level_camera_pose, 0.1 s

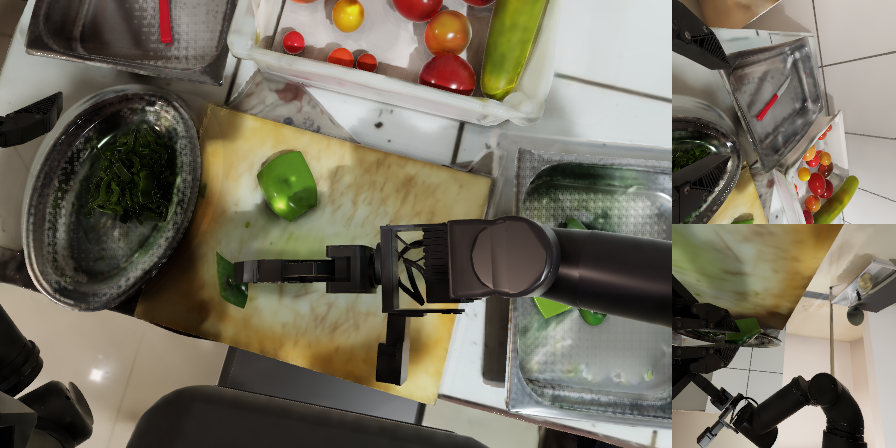R -110 688 73, -96 29 2, -29 -96 -6, 14. L -367 636 317, 50 58 65, 80 -1 -60, 103. Camera 770, 0 98 19, 100 0 0
R472672268404529502471404494014 L408659329550558565580499440103

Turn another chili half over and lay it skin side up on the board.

R472677268404527502473404495011
